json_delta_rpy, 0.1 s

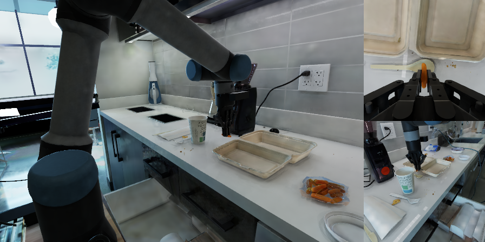R 571 84 73, 0 -6 -100, -100 -9 1, 8. Camera -17 -426 316, 57 79 -24, 80 -60 -5

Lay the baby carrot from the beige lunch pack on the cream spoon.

{"arm": {"position": {"x": 0.7, "y": -0.3, "z": -6.1}, "grip": 0.01}}
